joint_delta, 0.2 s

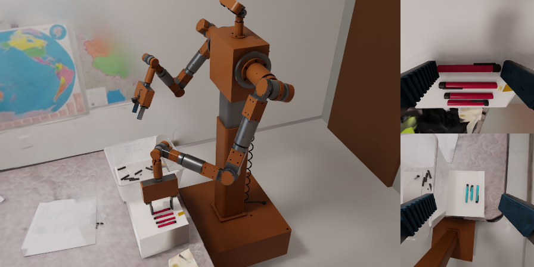R joints 126 -81 -99 -111 21 118 17, 453 -238 341, 42 14 -90, 8 -99 -12, 88. L joints -112 -83 134 -87 -16 102 46, 471 288 144, 0 11 -99, -100 -2 0, 84. Torso joints 166. Base. Camera 730 1518 1408, -28 -78 -56, -94 34 0

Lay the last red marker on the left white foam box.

R500500500500500500500501 L500499501502501500500504
